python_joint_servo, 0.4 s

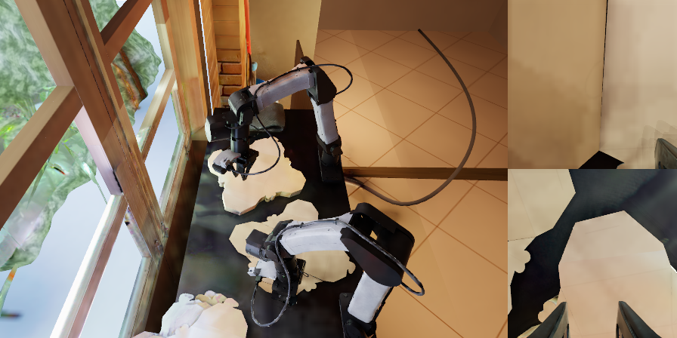R joints 25 108 95 -70 -13 -29, 328 -113 151, 0 26 -97, 82 -55 -14, 30. L joints -30 91 46 -55 2 -14, 167 206 25, -18 5 -98, -28 -96 0, 76. Camera 256 606 936, 3 -69 -72, -100 -4 0
right.servo_j([0.441, 1.887, 1.658, -1.228, -0.232, -0.511])
right.gripper.move(0.030)
left.servo_j([-0.521, 1.597, 0.801, -0.960, 0.043, -0.236])
left.gripper.move(0.076)

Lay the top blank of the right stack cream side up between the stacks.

right.servo_j([0.550, 2.048, 1.821, -1.241, -0.295, -0.647])
right.gripper.move(0.035)
left.servo_j([-0.517, 1.584, 0.794, -0.797, 0.002, -0.244])
